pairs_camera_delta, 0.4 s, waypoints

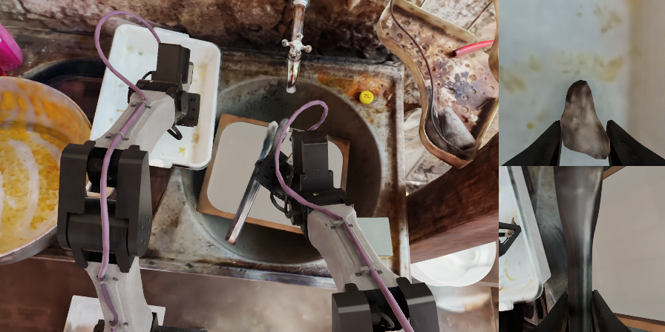R 28 3 819, -44 -24 86, 68 54 50, 15. L -160 -122 904, -10 -6 99, 99 10 10, 34. Camera 851, 1 -34 -94

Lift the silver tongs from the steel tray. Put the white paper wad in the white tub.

R: position x=-8 y=-13 z=-20 rotation rx=+4.3 ry=-3.2 rz=-1.0 grip=-15 | L: position x=+5 y=-1 z=+5 rotation rx=+0.0 ry=+1.3 rz=+0.6 grip=-34
